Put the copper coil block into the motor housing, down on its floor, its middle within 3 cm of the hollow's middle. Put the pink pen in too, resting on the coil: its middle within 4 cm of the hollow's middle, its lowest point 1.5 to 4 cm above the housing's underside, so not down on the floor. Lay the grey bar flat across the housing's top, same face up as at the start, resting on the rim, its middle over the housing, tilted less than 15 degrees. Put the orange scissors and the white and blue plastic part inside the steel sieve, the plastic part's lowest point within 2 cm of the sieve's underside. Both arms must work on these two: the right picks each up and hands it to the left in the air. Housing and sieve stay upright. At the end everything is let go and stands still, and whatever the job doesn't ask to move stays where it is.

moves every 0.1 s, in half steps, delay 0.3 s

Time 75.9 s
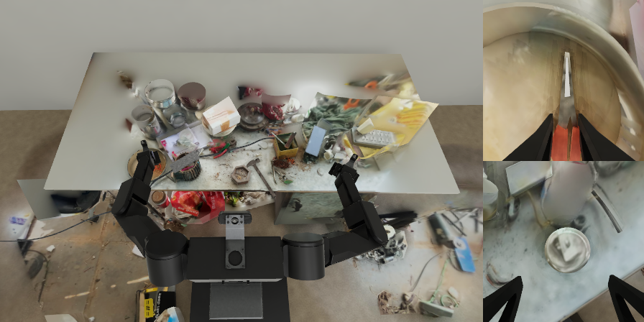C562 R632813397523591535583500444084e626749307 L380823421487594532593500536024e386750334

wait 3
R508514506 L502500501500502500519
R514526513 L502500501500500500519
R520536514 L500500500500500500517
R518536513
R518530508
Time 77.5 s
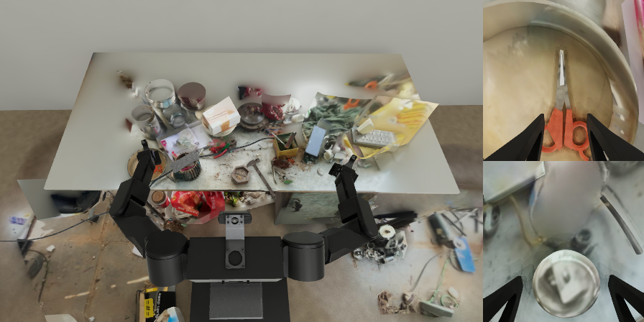C562 R636824402523591535583500444084e621753314 L381818419488595530593500536042e384749332

R499498502502500501460 L522440495509508491500
R500500500500500500460 L519440493511506490500
R501500498500500500460 L534440487512508483500
R500500500500500500460 L528450491511508490500
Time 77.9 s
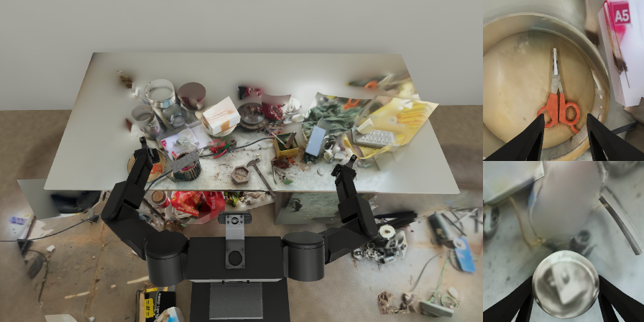C562 R636824402523591535583500444059e621753314 L384810418492594533594497534042e379746328

L529448493512508488500e485504471
L541442488515508482500e484506467
L531454490512506488500
L524458491510508492500
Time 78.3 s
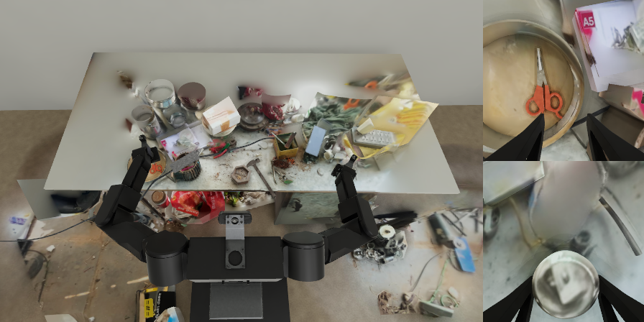C562 R636824402523591535583500444059e621753314 L390800416501592539595486528042e375745322

L529456493513508486500
R498470499 L536456488514510484500
R498440499 L534462487513508486500
R494440508 L519470491508506493500
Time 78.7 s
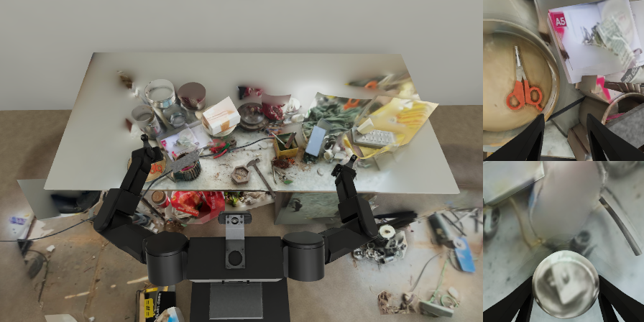C562 R636824402523591535583500444059e621753314 L398794414513589545594475522042e374746318

R487432509506496505490 L517476492508506493509
R469430506503498512490 L518474495509506491509
R459418512507496514490 L522478490509506491505
R450426513506496516490 L533478491512508488500
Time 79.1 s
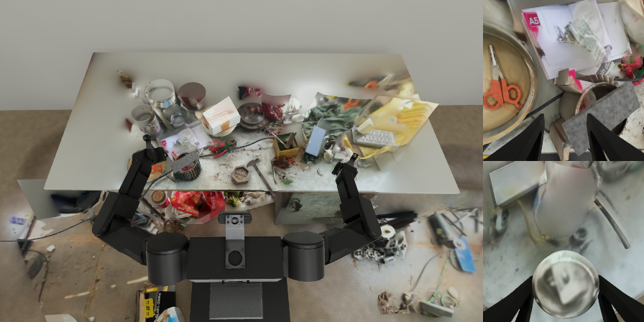C562 R635818401523592533582500443059e623751313 L405789413522584549593466516043e373747315

R438438511506498520490 L541480488512510483500
R430446510507496523490e498508495 L545486487513510482500
R428450509506496525490e496512494 L546486490515510482500e509532480
R426456508506498525490 L551490488513510482508e513534482
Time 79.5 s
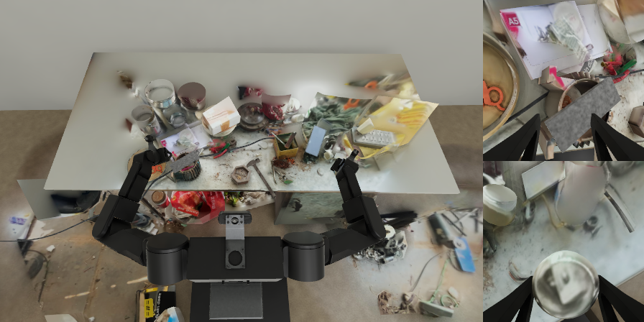C562 R628808401513594532581508443059e625748311 L410787412531579553590458509050e373749312

R416470502501496527490 L559490491514510480508
R415468503504494526490 L555488490514512480505
R421464506505496524490 L551486490513510482500
R420466503504496526490 L551490490513510482500
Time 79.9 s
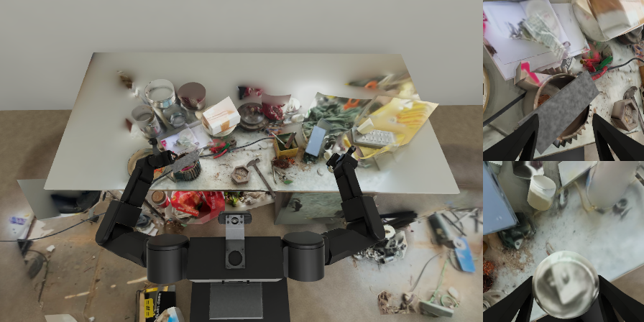C562 R616799402498594533578522442059e625749311 L419787410543570557585448500055e374754309

R415470503504496526490 L555490490514512480500
R417470504504496526490 L552490491513510482508
R415470503504496526490 L548490491513510482508
R420472503505496524490 L549488489511510481505
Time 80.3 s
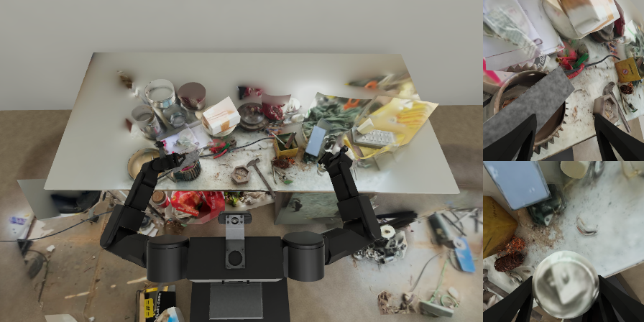C562 R602795401482593533573535442059e622752312 L429786408556559559578438488057e376759306

R417470504506496527490 L546494490511508481500
R418474502504496526490 L546494490511510481500e527536493
R416478502504496526490e482518511 L545496492511510481500
R417478500504496526490e480520511 L541496497511506481508
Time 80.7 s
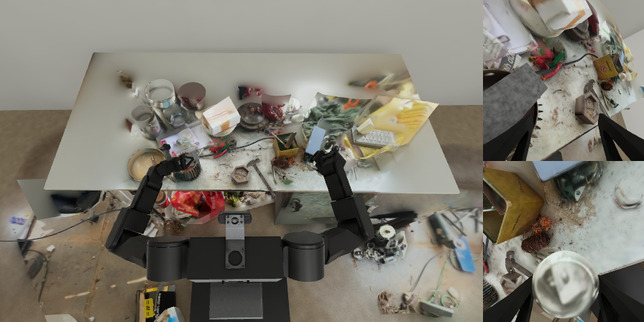C562 R588792401467588533566547442059e619756314 L439785406567546558569431477065e380765305

R425476501504498521490 L536502494508506482508
R418476502505498524490 L538500493509508480505
R414476501506496525490 L539502496509506480500
R419476499505496524490 L539504496508506482500
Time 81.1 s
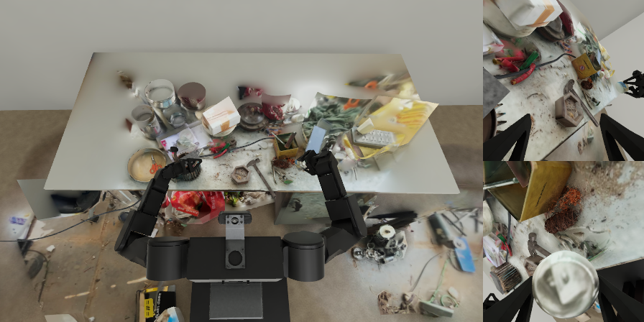C562 R573790401452581532557557441059e614761316 L450784404576532556557426465070e386771304

R420478497504498526490 L541504492508508482500
R422480498504498526490 L540504494508508482508
R420482492501496527490 L543508493508508482508
R422484493502498525490 L544508491508510482505
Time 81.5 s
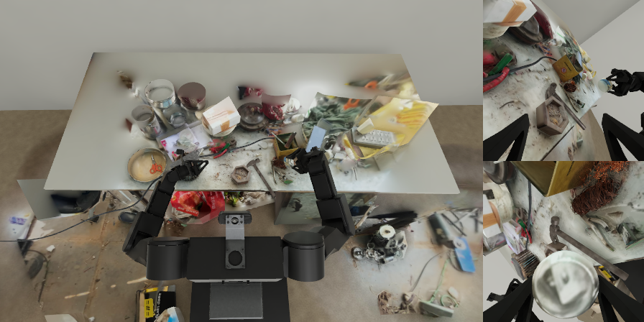C562 R560787402441574533549565443059e608767319 L458783402582519553547423456072e390775304

R424482494502500525490 L543508493506510483500
R421484491501498527490 L541508497506508483500
R425482492502498525490 L543502497508508482500
R426482493502498525490 L544500500510508483508
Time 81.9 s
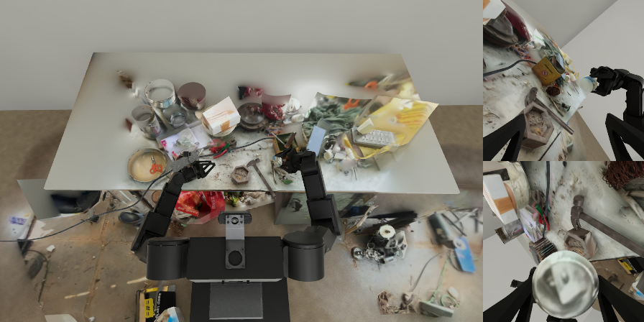C562 R543784403429561534536574443059e597775321 L469783400588502547531423445080e398780306

R425482492502498525490 L544498500510508483508
R425484492501498527490 L542496504510508483505
R425484492501498527490 L543490506512508483500
R430486495502500525490 L541488512509506484500
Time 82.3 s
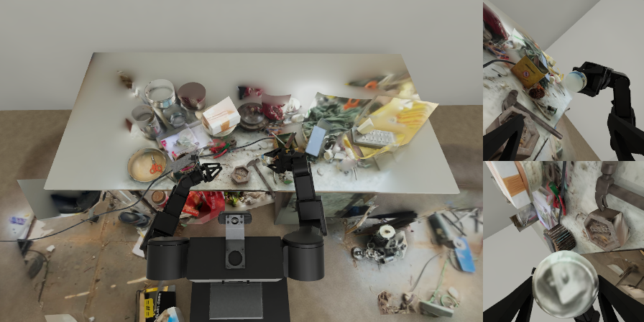C562 R529781403419549534524578443059e585782322 L478784396591488540518424438085e405785308

R439488494501500522490 L537488515508506488500
R457492494499500517490 L524488515506504492500
R469496495498500514490 L520484520e527504519
R475498497499500513490 L518482519e524504515
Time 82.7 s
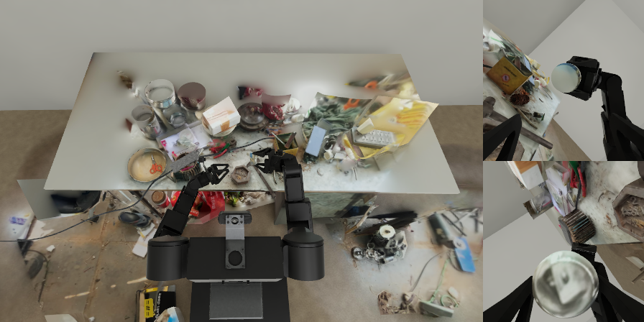C562 R514778403412535533511582444059e572787322 L487785395591476533505427432087e413787311

R473502497497500512490 L518476519504498495500
R476502496498500510490 L512482517
R486502496497500507490 L505484518
R495504496 L505482518
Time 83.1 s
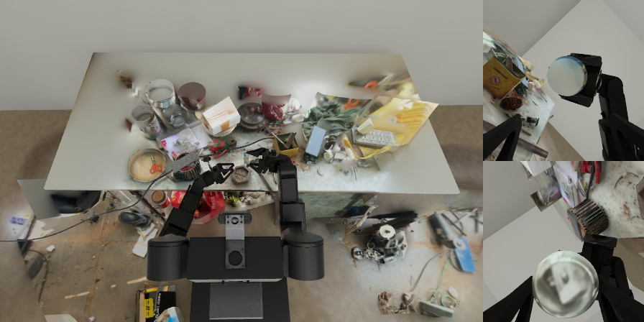C562 R507776403410527533505583444059e565789321 L493784395591472531501427432087e419789314

R502506496 L507482519
R502504496 L509478519
R502504496 L510478522
R501504498 L507480519
